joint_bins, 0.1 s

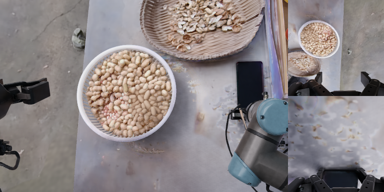R joints 63 -84 148 -164 -85 -26, 397 -234 6, 21 0 -98, 0 100 0, 78. L joints 72 -127 112 -103 -82 -17, 372 268 426, 48 -1 -88, -1 100 -2, 88. Camera 197 -59 1021, 24 14 -96, 3 -99 -14

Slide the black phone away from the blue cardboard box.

130 128 128 128 128 129 108 128 128 128 128 128 128 255
